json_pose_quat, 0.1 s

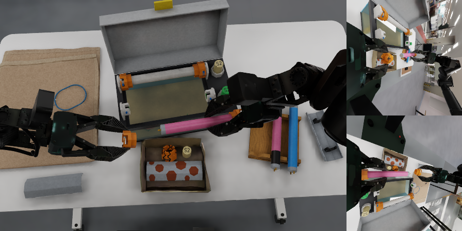R 422 -82 185, 6 60 -79, 98 13 17, 24. L 386 116 171, 2 -89 -45, -99 -7 8, 41. Camera 152 5 824, 41 0 -91, -2 -100 -1
{"right": {"position": [0.422, -0.082, 0.185], "rotation": [0.181, -0.604, -0.729, -0.265], "gripper": 0.024}, "left": {"position": [0.386, 0.116, 0.171], "rotation": [0.382, 0.637, -0.566, 0.358], "gripper": 0.041}}

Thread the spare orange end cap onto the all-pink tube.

{"right": {"rotation": [0.180, -0.604, -0.729, -0.265], "gripper": 0.017}, "left": {"position": [0.390, 0.105, 0.171], "rotation": [0.414, 0.636, -0.527, 0.383], "gripper": 0.034}}
